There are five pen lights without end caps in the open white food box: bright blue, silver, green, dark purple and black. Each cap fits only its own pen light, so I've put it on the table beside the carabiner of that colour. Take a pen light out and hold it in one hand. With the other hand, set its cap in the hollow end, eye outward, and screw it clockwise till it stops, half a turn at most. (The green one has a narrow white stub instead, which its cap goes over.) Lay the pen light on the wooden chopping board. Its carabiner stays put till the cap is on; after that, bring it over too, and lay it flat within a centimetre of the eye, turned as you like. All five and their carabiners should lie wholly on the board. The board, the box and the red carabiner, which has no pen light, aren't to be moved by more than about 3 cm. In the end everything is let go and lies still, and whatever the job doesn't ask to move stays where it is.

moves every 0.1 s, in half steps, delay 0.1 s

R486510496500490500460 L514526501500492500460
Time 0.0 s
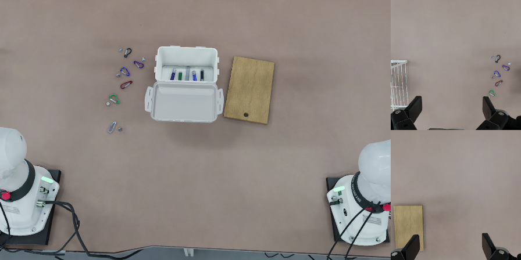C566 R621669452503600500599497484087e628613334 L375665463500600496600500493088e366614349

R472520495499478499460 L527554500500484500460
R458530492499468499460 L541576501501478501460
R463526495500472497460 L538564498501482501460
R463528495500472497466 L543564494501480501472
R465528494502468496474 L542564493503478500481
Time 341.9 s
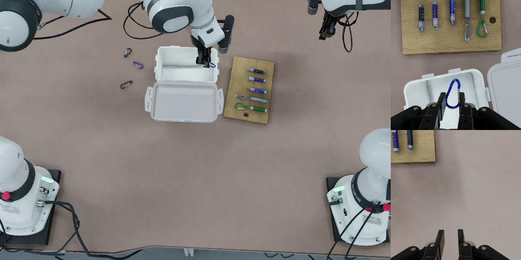C566 R612743452500600500520500598023e635619350 L513747423514599498478501402023e399644379

L574506490499492501490
L576512492499490501490
L581518492497488500490
L570512494497492500490
L568520493497492500490
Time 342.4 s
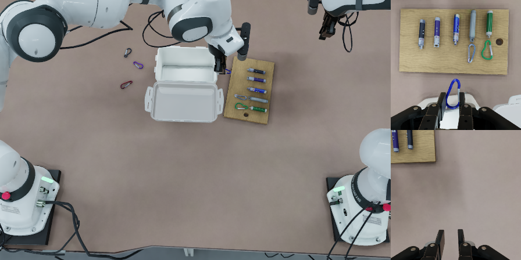C566 R612743452500600500520500598023e635619350 L526754420514599499484501401023e409653379

L565528495497492500490
L567534497497490500490
L552518499499494499490
L540522502
L525520504
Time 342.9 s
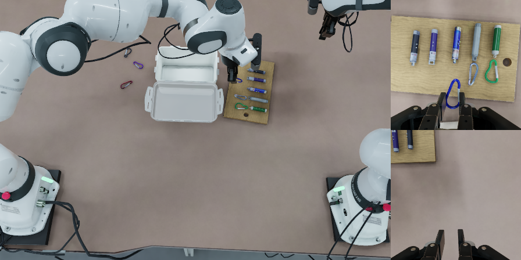C566 R612743452500600500520500598023e635619350 L536765418514599498489500401023e418664378

L516512509
L514508509
L515502508
L517498507
L517494504
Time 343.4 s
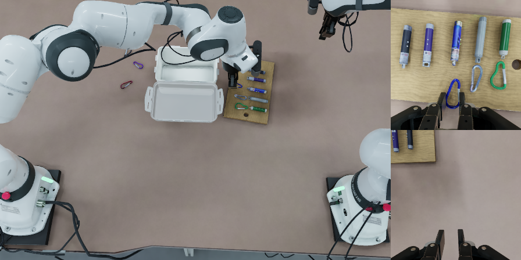C566 R612743452500600500520500598023e635619350 L536773418513599498489499401023e420670378

L517486504
L518484505
L518482505
L519480507
L519480507
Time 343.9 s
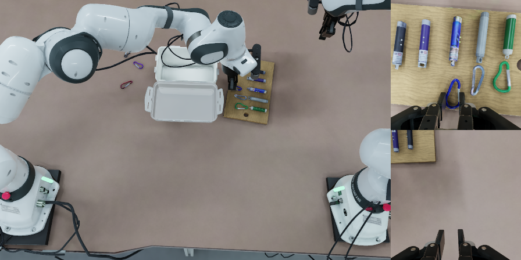C566 R612743452500600500520500598023e635619350 L536777418513599498489499401023e421672378

L519480507
L518480505
L517480504
L515480505
L515480505
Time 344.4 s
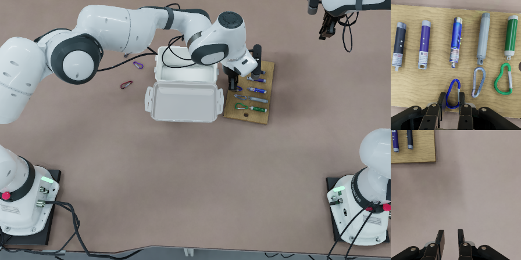C566 R612743452500600500520500598023e635619350 L537777418513599498489500401023e422673378

L515480505
L515480505
L514480504
L510480502
L507484499
L502488496
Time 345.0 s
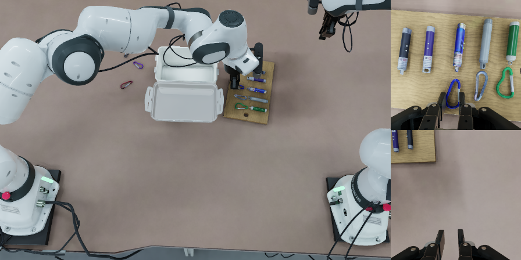C566 R612743452500600500520500598023e635619350 L539775419515599499490501401023e422673378

L499492496
L496496496
L495496497
L495498497
L495498497
L493498498
L493498498
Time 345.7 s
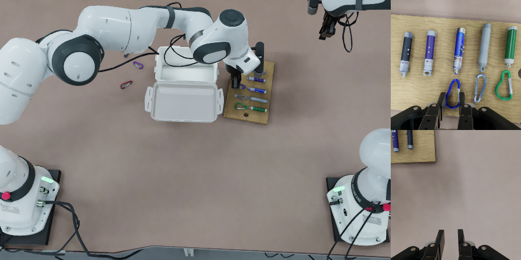C566 R612743452500600500520500598023e635619350 L539774419516599499489501401023e422673377

L493498498
L493498498
L495498497
L497500497
L497500497
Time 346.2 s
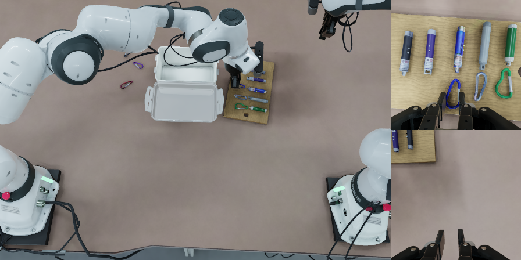C566 R612743452500600500520500598023e635619350 L538774419515599498489500401023e422673378

L499500496
L499500496
L499500496
L502504496
L504506496
L507508496
L510510496
L510510496
L511510498
L511510498
L511510498
L511510498
L511510498
L511508501
L511506504
L509504508
L508502509
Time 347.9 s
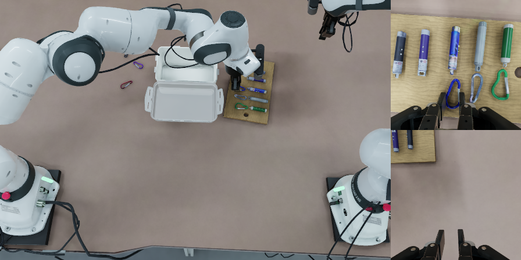C566 R612743452500600500520500598023e635619350 L539776418515599498488500401023e423674377

L504500507
L501500504
hold
hold
hold
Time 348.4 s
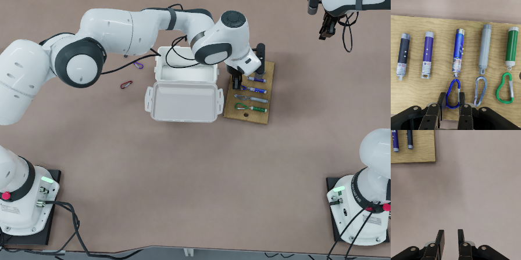C566 R612743452501600500520500598023e635619350 L540776419515599498489500401023e423675377

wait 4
L499500499
L499504499
L499504499
L499506499
L499506499
L499506499
L500506500499498501514
L501506499499498501511
L501504499500500500511
L503502500500500500505
hold
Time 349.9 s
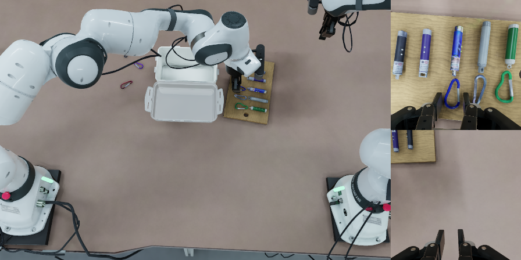C566 R612743452501600500520500598023e635619350 L540777418514599498489500401034e423676377

hold
hold
hold
hold
hold
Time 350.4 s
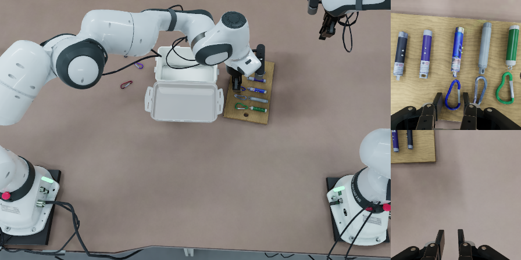C566 R612743452501600500520500598023e635619350 L540777418514599498489500401034e424676377

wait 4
L499484499
L496466498
L479424503500504500505
L460384506500510500505
L430356511499518501505
L399346512499522501500
